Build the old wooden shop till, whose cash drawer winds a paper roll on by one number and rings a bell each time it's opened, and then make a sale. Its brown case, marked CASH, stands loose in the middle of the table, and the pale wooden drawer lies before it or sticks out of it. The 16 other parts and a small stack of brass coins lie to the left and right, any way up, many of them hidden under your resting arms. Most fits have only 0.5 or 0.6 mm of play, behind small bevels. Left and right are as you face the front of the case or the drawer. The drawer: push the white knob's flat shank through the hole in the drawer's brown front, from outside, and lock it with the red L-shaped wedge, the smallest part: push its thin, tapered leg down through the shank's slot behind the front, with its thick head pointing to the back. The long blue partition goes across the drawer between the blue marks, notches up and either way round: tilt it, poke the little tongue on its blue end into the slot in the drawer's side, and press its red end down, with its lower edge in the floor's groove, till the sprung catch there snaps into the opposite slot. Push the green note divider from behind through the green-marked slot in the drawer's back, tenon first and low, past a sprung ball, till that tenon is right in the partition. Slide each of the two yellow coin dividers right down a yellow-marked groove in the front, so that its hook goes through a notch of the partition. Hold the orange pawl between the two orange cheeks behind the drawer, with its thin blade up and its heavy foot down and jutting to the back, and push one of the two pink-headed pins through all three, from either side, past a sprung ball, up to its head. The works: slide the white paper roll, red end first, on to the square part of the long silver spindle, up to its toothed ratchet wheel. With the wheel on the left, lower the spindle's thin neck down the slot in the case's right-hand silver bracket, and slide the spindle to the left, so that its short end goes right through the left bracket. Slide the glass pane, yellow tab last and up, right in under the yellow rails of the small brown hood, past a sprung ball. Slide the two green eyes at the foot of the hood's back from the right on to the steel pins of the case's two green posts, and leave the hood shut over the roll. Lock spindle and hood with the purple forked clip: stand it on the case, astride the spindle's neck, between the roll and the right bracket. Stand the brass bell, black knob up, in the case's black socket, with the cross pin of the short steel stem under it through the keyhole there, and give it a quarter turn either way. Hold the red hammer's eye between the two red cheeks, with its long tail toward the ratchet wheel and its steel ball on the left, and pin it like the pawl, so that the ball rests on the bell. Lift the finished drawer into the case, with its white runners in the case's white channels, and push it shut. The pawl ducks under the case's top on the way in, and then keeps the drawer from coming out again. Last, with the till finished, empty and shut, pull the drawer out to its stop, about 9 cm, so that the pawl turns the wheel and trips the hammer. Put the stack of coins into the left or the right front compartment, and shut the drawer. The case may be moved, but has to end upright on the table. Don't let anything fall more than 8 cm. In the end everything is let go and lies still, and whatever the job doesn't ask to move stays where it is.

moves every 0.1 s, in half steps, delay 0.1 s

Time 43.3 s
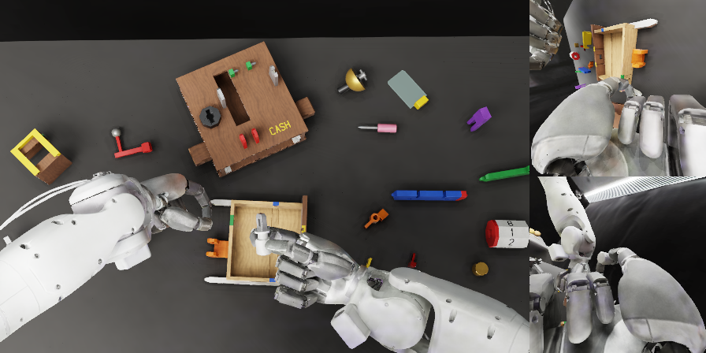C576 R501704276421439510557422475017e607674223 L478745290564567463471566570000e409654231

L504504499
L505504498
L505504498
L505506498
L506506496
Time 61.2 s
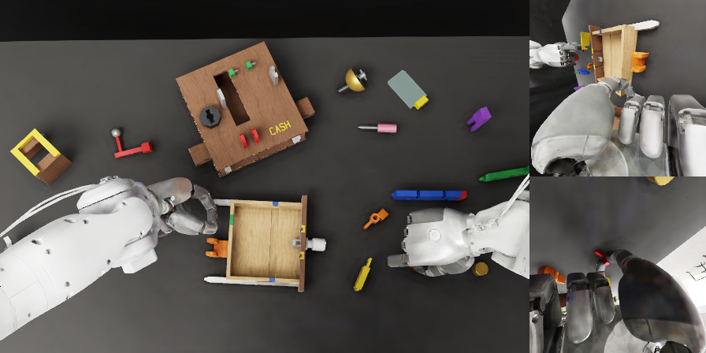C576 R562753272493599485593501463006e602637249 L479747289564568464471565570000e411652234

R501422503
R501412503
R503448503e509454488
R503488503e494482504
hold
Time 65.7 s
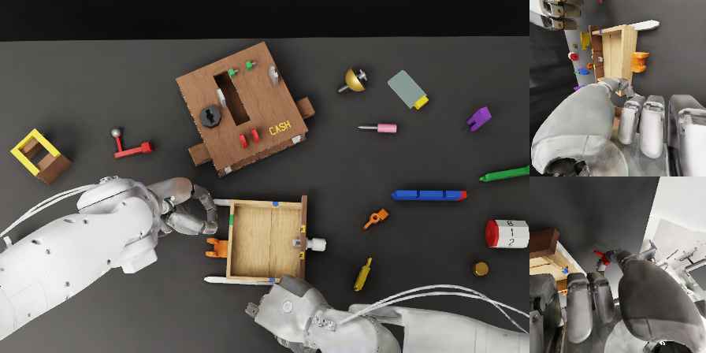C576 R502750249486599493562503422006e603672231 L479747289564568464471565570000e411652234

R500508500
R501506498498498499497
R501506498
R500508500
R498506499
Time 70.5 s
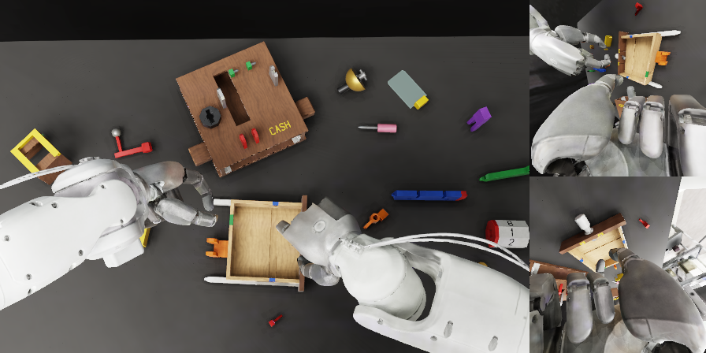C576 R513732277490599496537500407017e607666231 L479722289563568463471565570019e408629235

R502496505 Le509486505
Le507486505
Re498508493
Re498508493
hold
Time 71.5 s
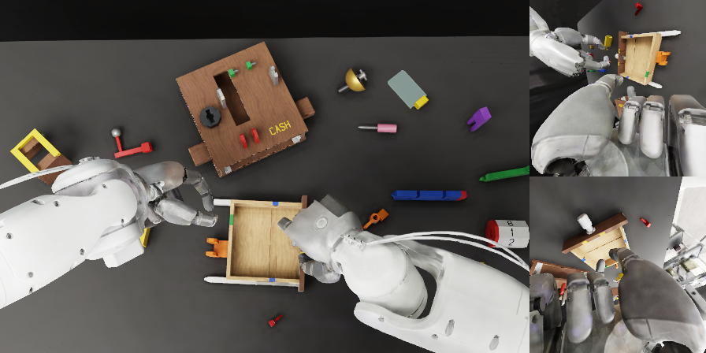C576 R514731278490599496536500407017e608667231 L479722289563568463471565570019e408629236

L516502491496490488500e490516492
L530502483488480479500e483532488
L538502477483470470500e476546479
L536500477477460464500e469556468
L526498480472452460500e464564457
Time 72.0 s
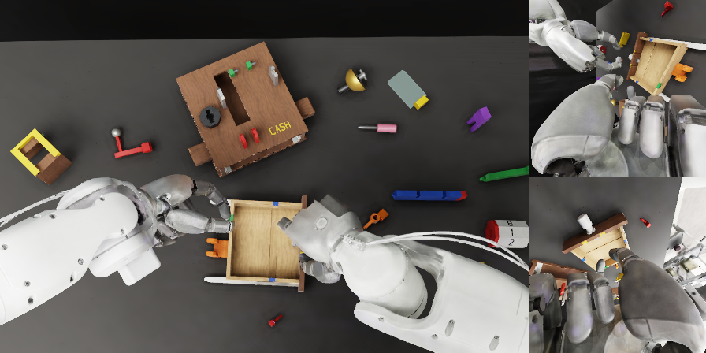C576 R514731278490599496536500407017e608667230 L487722285582550471473577557019e404635232

L511500483467446461500e462564446
L490502486463438461500e462562435
L468508488459434466500e461556424
L446516485455434471500e462548416
L426526475452434474500e464534411
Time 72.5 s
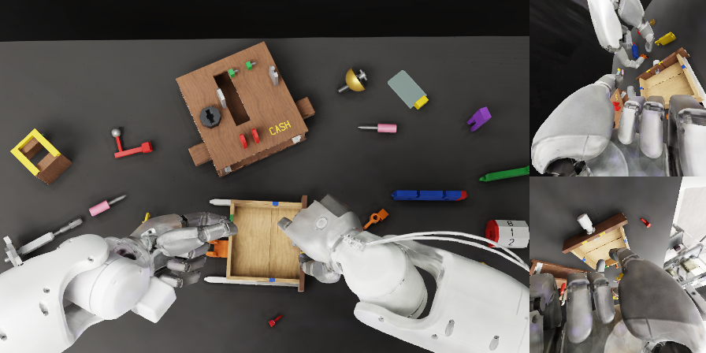C576 R514731278490599496536500407017e608667230 L486721281598514514484598514019e394651216

L412534468450436480500e467520409
L407536458452442487500e470506411
L406538447452448491500e474494418
L409534440453454494500e478482426
L419528435456462497500e481474436
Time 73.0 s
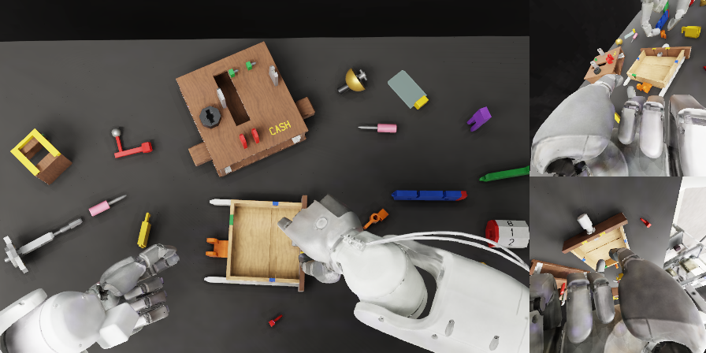C576 R514731278490599496536500407017e608667230 L464728271578517560506594466019e386654193

L432524435462468499500e485472448
L445520440466474500500e489470460
L458512451472482501500e491474471
L470506464480488501500e494480481
L485506476489494500500e498488489
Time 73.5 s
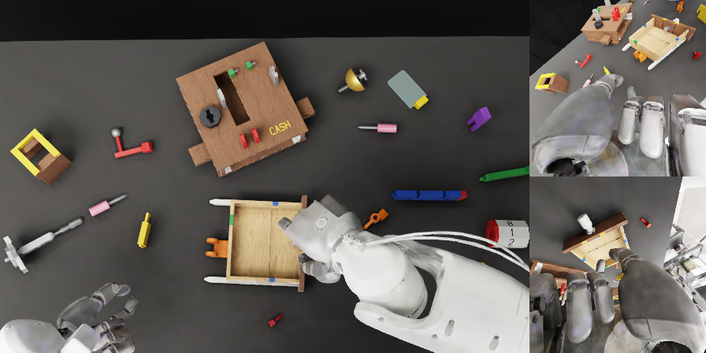C576 R514731278490599496536500407017e608667230 L449732255561538569519578440019e383647181

L495502492e499496496
hold
hold
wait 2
L506506496495498496500e501506503
L524520492488494487500e505522508
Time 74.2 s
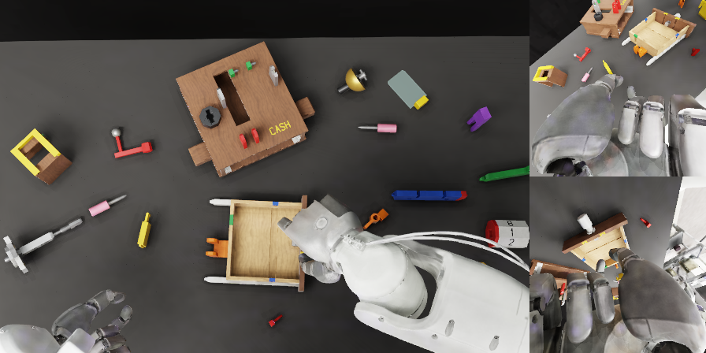C576 R514731278490599496536500407017e608667230 L448733254561539569520577439019e383647181

L548538485477488477500e513542517
L573548480467484467500e518556526
L594548476461484460500e526566535
L609546473456484457500e534570540
L620538475454486456500e541570545
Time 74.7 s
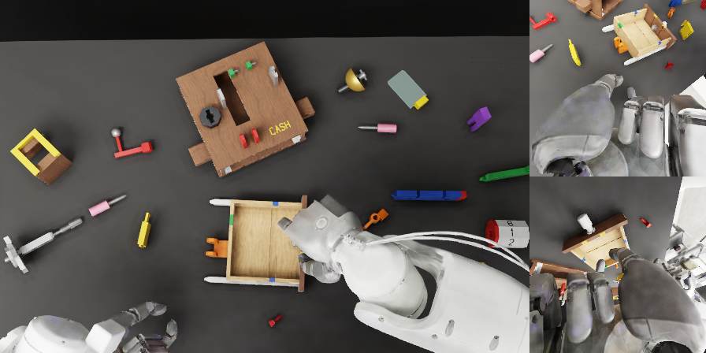C576 R514731278490599496536500407017e608667230 L466744249563541565547546425019e388659187

L619528477457488459500e545564546
L611518480460490464500e546556542
L595512483466494471500e544544537
L572506488476496479500e534532529
L543502494487498489500e519518518
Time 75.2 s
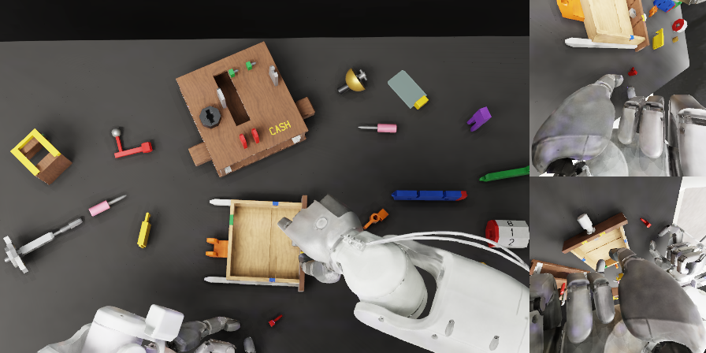C576 R514731278490599496536500407017e608667230 L494749243571542556563498422019e398674197

L515500499e508506507
hold
hold
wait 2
L511506506
L519510513501504498500
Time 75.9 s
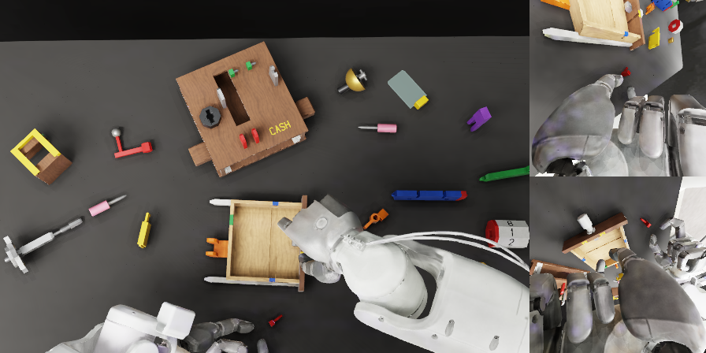C576 R514731278490599496536500407017e608667230 L498750243572542555563493423019e401676199

L516506510
L514506507
L516510510500502500500e513502524
L512506509e510496525
L511502510
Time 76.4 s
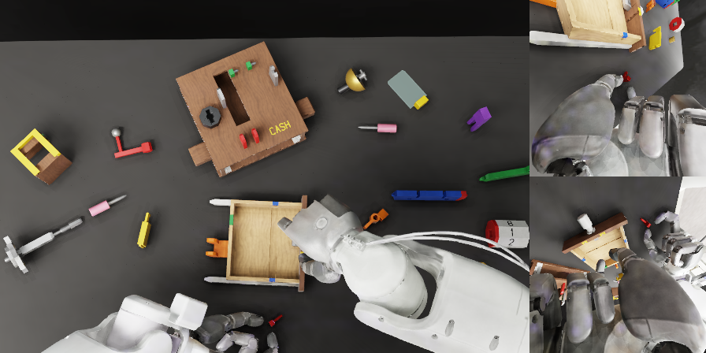C576 R514731278490599496536500407017e608667230 L502752246574541553561493421019e405678204

L512506509
L512506507
L506502502500500500480
L502500501500500500480
hold
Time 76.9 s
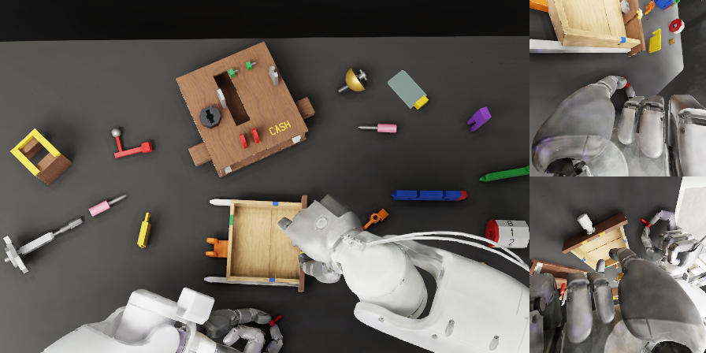C576 R514731278490599496536500407017e608667230 L504753247574541553561492421006e406679206

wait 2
L500470500
L500440500
L496464501e481478506
L496494501e494488511
hold
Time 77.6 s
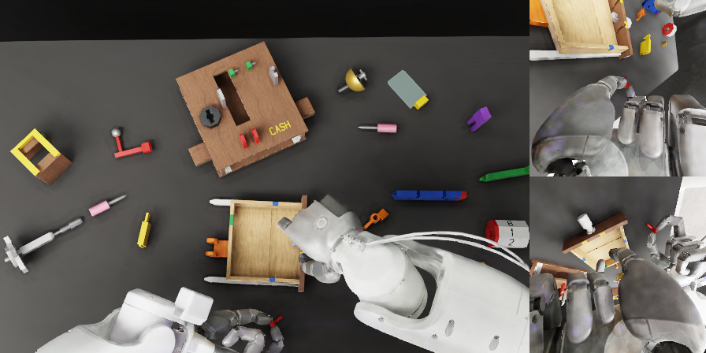C576 R514731278490599496536500407017e607667231 L504746247574541553561492421006e403675206

hold
hold
R508484520501512496500 L500470500
R514468539505520493500 L500440500
R511472534504516495500 L497464501
R509482522503512497500 L497494501
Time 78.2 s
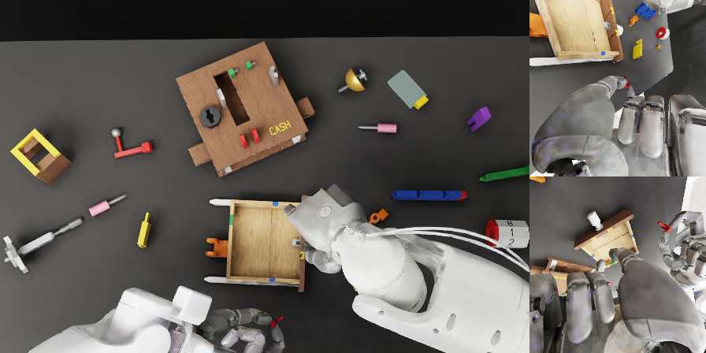C576 R516727282493600499527500404017e607667231 L504739247574541553561492421006e401673206

R507486517503510497500e494514494 Le499488515
R505486515501508496500e492518493 Le498486516
R504490512501508498500
R504490512501506498500
R505492510501504498500
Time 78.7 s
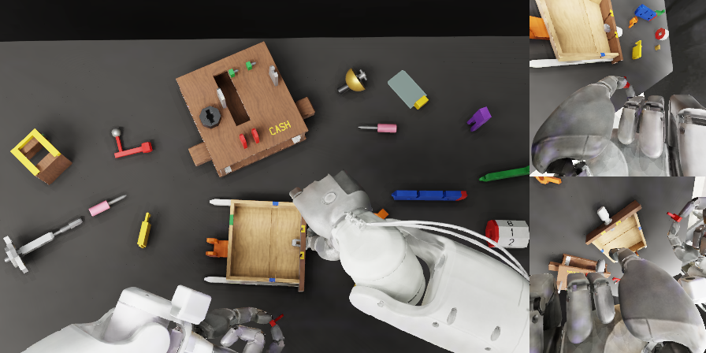C576 R517724287496600501519502402017e605669231 L504738248574541553561492421006e400671207

R505490510501506498500e493516491
R503492510501506498500e491522488
R502494507 Le499488515
R504494508501504498500 Le499488515
R504494508501506498500
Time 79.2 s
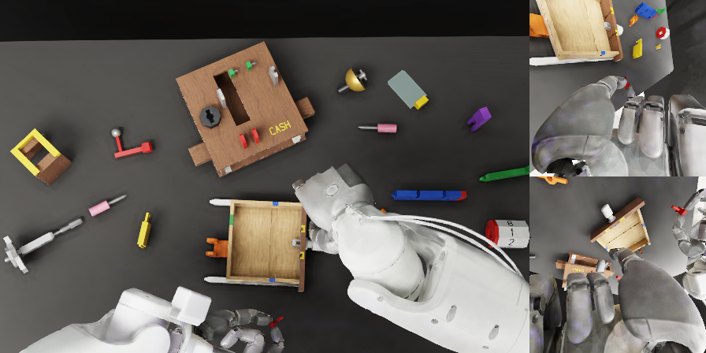C576 R518721289498600502515502401017e604672230 L504738247574541553561493421006e400670208

R502494507e490522488
R504494508500502500500e489526483
R501498503500504500500
R501498504
R502496505
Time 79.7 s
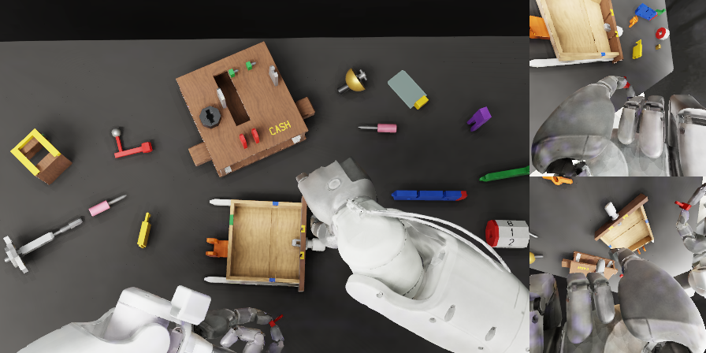C576 R519720291498600503512503401017e602675228 L504738247574541553561493421006e400669209

R502496505501502498500e489518490
R502496505e486524486 Le500490513
R499498502500504500500 Le500490513
R502496505
R502496505
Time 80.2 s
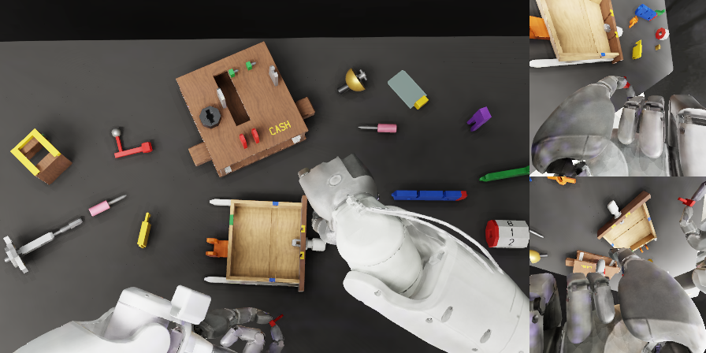C576 R519719293499600504509504401017e600679226 L504738248574541554561493421006e400668210

R501496504501502498500
R501496504e483520488
Re488518487
hold
hold
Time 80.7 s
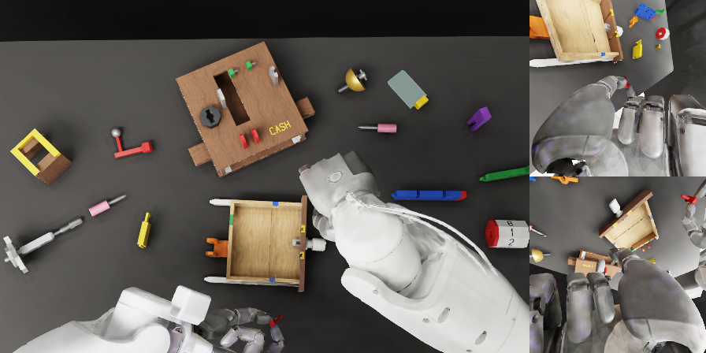C576 R520718294500600504508504400017e598681225 L504738247574541553561493421006e400668211

hold
hold
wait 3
L501500498502502501497e501500503
L505500498506508502497e504498508
L512500496512514507497e507496515
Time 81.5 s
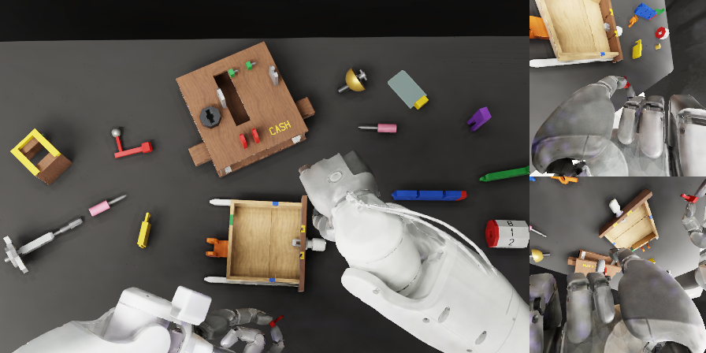C576 R520718294500600504508504400017e598681225 L504738247575541553560494420006e400668211

L517500493518520509497e509494522
L519498494524526511497e513490530
L520498492529530513497e515486535
L519500494535536515497e517482540
L518502498539540516497e522478544
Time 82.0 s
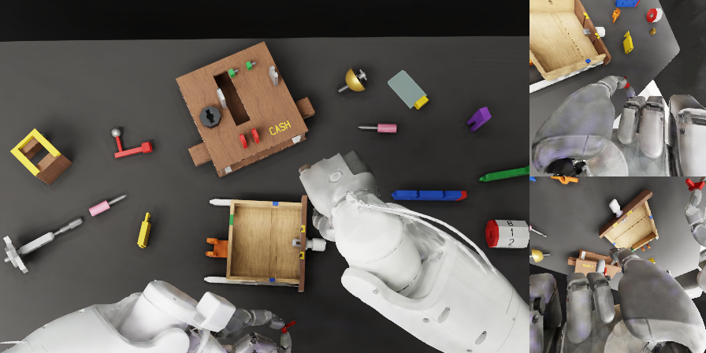C576 R520718294500600504508504400017e598681225 L509738245582538543539517410006e404665219

L515502501544544518497e525472549
L510502508550546520497e527466550
L505502515553548523497e530460551
L499502521555552524497e532452552
L491500531560554524497e535446551
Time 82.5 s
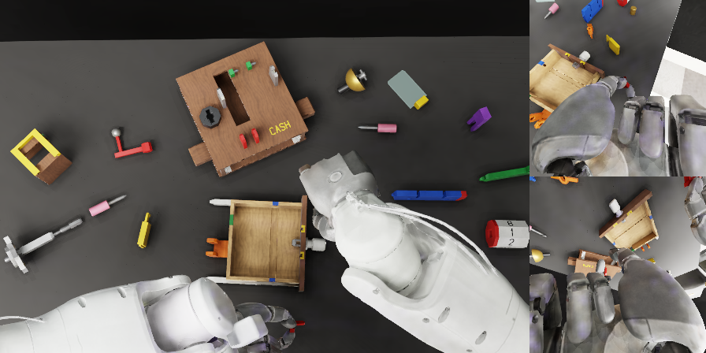C576 R520718294500600504508504400017e598681225 L510740247589541520487565425006e412655233

L486496538561554524497e534440546
L483492547561556526497e538436543
L478486554563556527497e540430538
L475480557563556527497e542426532
L474474561560558528497e542424526
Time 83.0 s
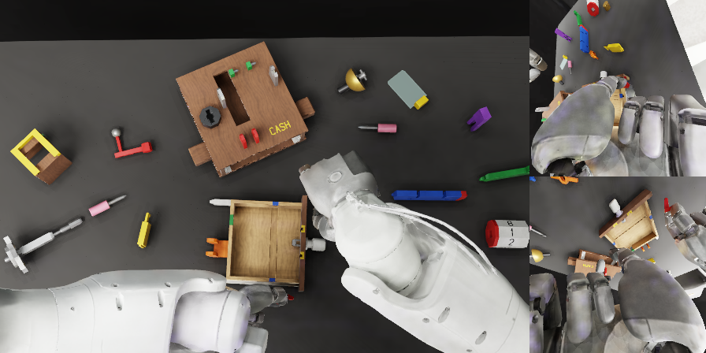C576 R520718294500600504508504400017e598681225 L505739258584555503446583483006e421639243

L473468565558558529497e542424519
L468464565558556529497e542424513
L469460561554554528497e540424506
L470456559549552528497e540428502
L470454553545548529497e537432496
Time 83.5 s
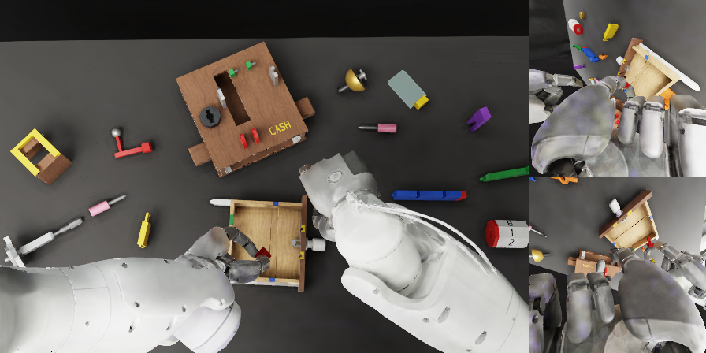C576 R520718294500600504508504400017e598681225 L497730275565576497438555555006e432619247

L472452547541544528497e537436492
L474454544535542526497e534440489
L474458537530538523497e530448487
L476462532526532522497e526456486
L480466525521526518497e524464487
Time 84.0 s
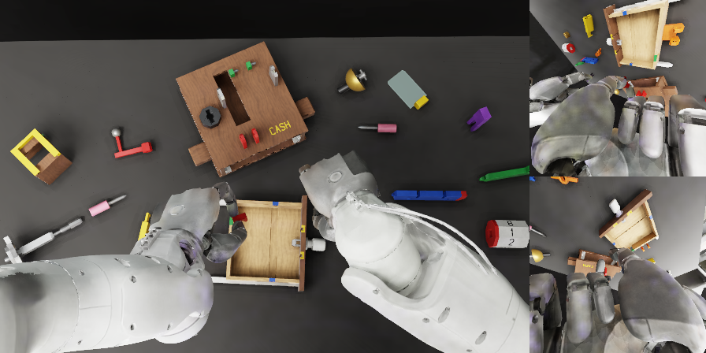C576 R520718294500600504508504400017e598681225 L489718287544590504458517589006e441604245

L482472519516522514497e519472490
L487480512513516511497e512480491
L494490506506508506497e508490496
L497496503e503496499
hold
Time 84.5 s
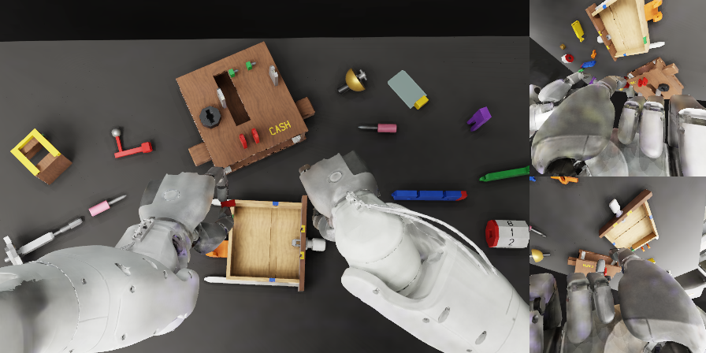C576 R520718294500600504508504400017e598681225 L486713291535593508470503595006e445599243

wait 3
L511512500500504500497e502512507
L537546492498514499497e507546522
L567584479496522499497e515584535
L587608465494526498497e521610537
L590608456495526496497e521616529
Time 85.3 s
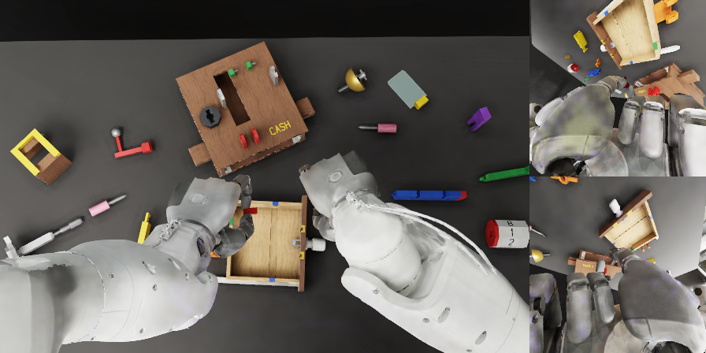C576 R520718294500600504508504400017e598681225 L496725289537593503482504598006e447609247

L576592455496520494497e517602517
L548558468497512497497e512566507
L518522485e506526502
L503504497
hold
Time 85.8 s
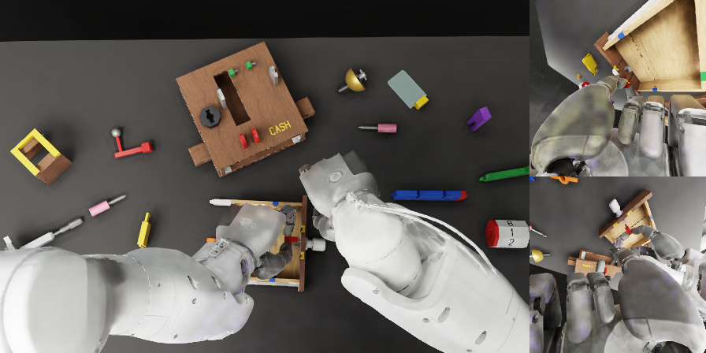C576 R520718294500600504508504400017e598681225 L510741282539592496496507600006e450628251

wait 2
L502504501
L502506501
L503506499e477520498
L503506499e471524498
L500508500
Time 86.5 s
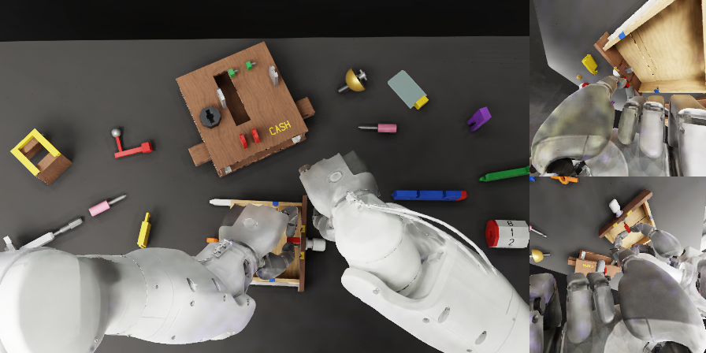C576 R520718294500600504508504400017e598681225 L510742282539592496496506600006e448631251

L502508501
L502508501501498498497
L503506499e482520498
L503506499e478520496
L498508499
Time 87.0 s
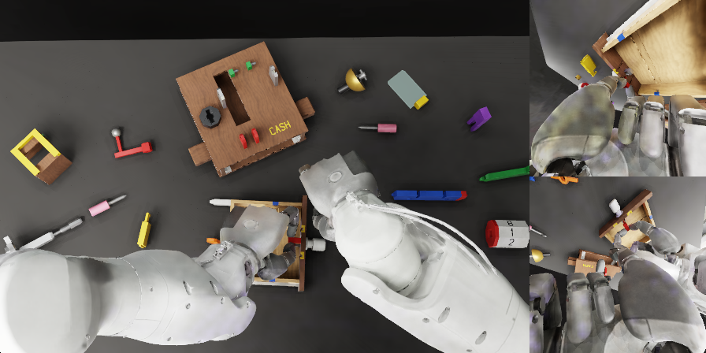C576 R520718294500600504508504400017e598681225 L511744282540592496495506600006e445634251

L500508500
L502508501
L503506499
L503504499e488512498
L501506498e486514497
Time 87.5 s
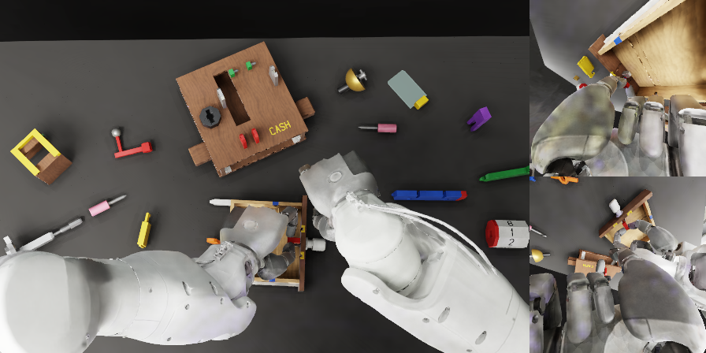C576 R520718294500600504508504400017e598681225 L511745282540592496495506600006e444637251

L498508499
L500506500
L500506500
L501506498
L501506498
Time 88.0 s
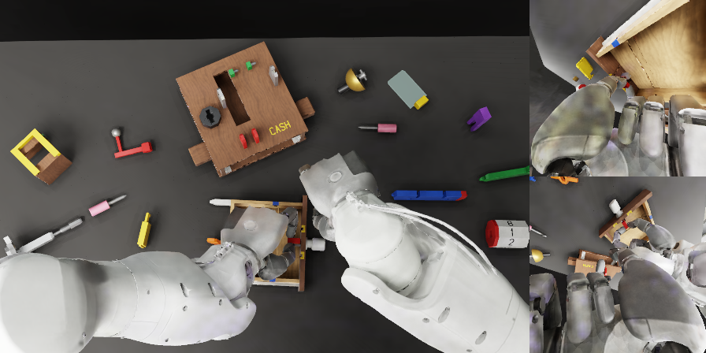C576 R520718294500600504508504400017e598681225 L511747282540592496494506600006e443639250

L500506500
L502508501e491514497
L501508498e491516497
L498508499
L500506500
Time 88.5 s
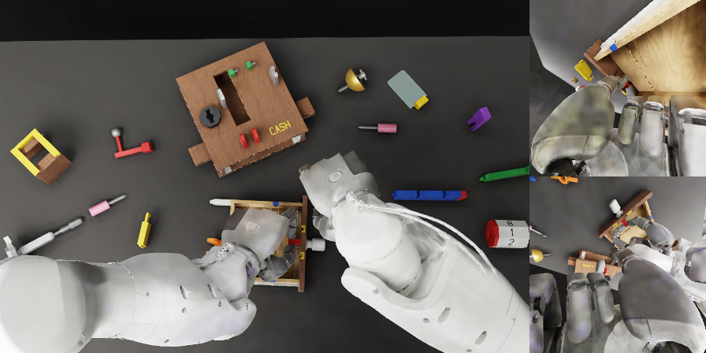C576 R520718294500600504508504400017e598681225 L511749282540592496495506600006e442642250

L501504498
L500504500
L500504500
hold
hold
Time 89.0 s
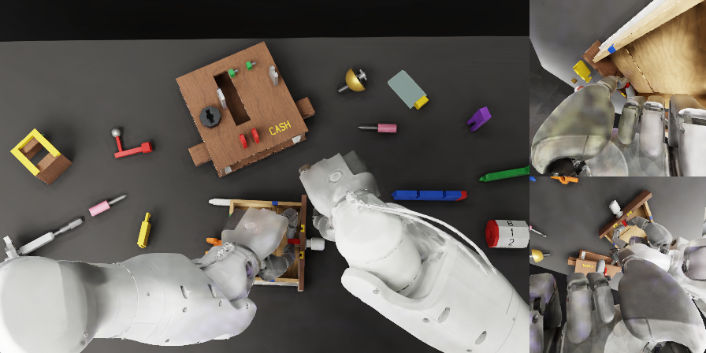C576 R520718294500600504508504400017e598681225 L511750282540592496494506600006e442643250

hold
L501500498500500500514
L501500498500500500514
L500500500500500500508
hold
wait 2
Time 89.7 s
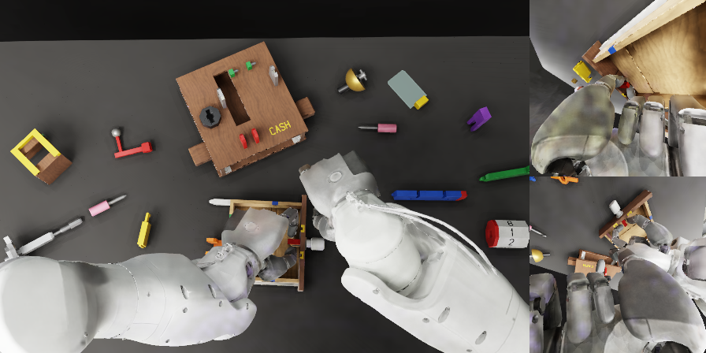C576 R520718294500600504508504400017e598681225 L511750282540592496495506600015e442642250

hold
L494484500
L487468502
L483462507
L483462505
L490478503
L497494503
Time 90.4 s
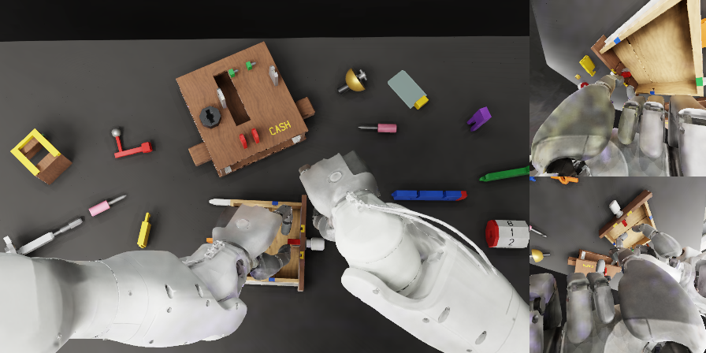C576 R520718294500600504508504400017e598681225 L508742282540592496495506600015e438636250

L498500499
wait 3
L481494493e496484501
L436480477500502500500e488446498
L399468468e481422493
L416466480502498501500e484436492
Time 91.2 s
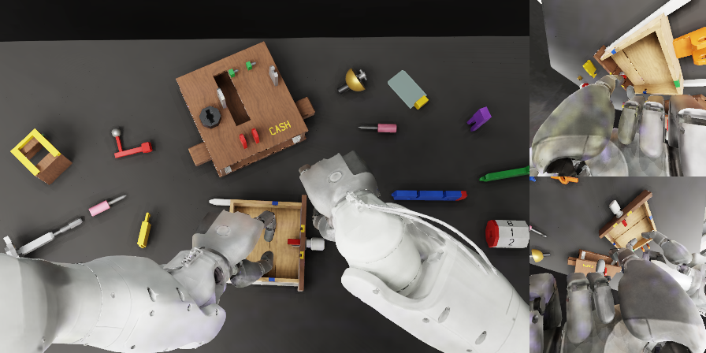C576 R520718294500600504508504400017e598681225 L498740278540592496496507600015e437629249

L465482496e493472495
L496496501
hold
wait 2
R492516493494498504500e503500499
R476552472485488512500e506494500
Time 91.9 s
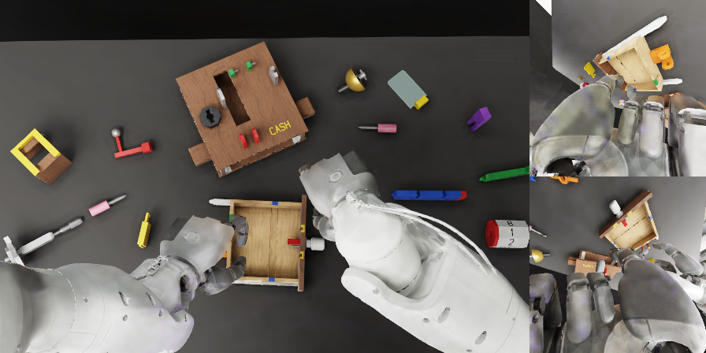C576 R519719293500600503509503400017e598681225 L491736277539592497494506600015e435622249

R464586451476478519500e514488503
R470596442473476522500e515484505
R484582450478482520500e516484504
R497552467487490512500e510490502
R500518487494496504500e504496501
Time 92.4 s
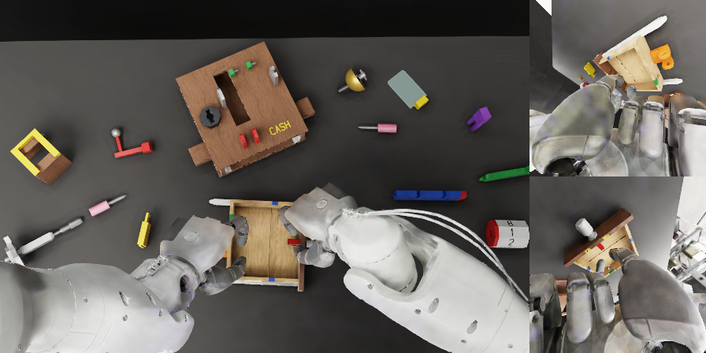C576 R513739281484597482526487404017e601678226 L491736277539592497494506600015e435622249

hold
hold
hold
hold
R500500500500500500481
R500500500500500500481
